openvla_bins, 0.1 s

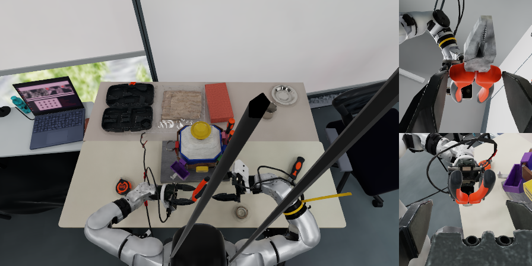R 54 178 753, -95 17 27, 12 -60 79, 76. L -24 219 801, 99 6 -10, 11 -60 79, 47. Camera 981, 0 -49 -87

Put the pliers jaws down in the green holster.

123 128 130 128 128 128 237 128 128 128 128 128 128 3
